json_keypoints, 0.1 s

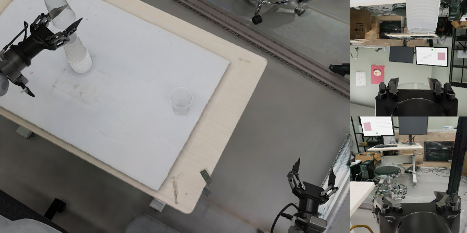R 535 -214 147, 95 13 -28, 14 -99 0, 88. L 559 568 291, 96 -27 -1, 27 96 -4, 63. Camera 120 10 1271, 29 16 -94, 47 -88 0
{"right": {"points": [420.8, -229.9, 180.6, 527.3, -160.3, 147.3, 542.4, -267.1, 147.2]}, "left": {"points": [443.4, 600.7, 291.9, 570.1, 608.3, 289.1, 547.9, 528.6, 292.8]}}

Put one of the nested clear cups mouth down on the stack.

{"left": {"points": [441.9, 610.1, 294.0, 568.3, 618.2, 293.2, 547.4, 540.1, 293.1]}}
